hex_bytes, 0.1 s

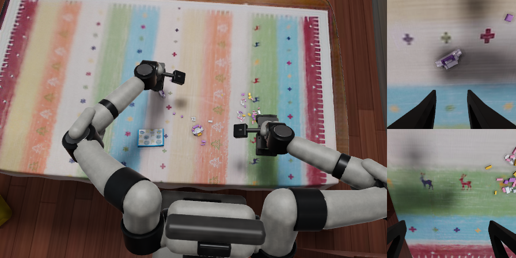R 237 1086 294, 0 100 0, 6 0 100, 89. L -137 1142 521, 0 100 1, -11 1 -99, 34. Camera 1221, 0 96 29, 100 0 0

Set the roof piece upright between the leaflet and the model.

8008008008008008000217F37D4806800800800A08
